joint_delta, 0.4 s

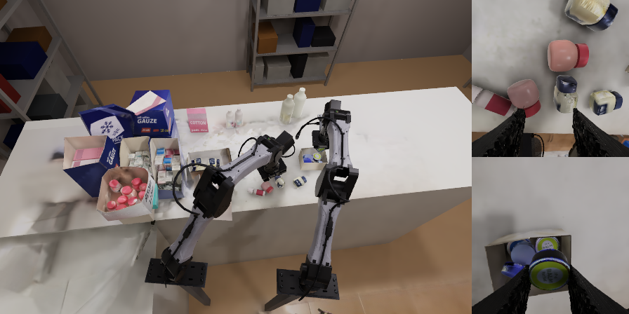R joints -7 143 144 -77 4 -8, 527 -308 106, 23 -10 -97, -1 -100 10, 38. L joints -41 132 120 -65 2 -68, 380 -100 81, 15 -16 -98, 44 -87 21, 50. Camera -150 14 967, 57 4 -82, 8 -100 1

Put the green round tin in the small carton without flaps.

R499502495501497498489 L475592645444513482501
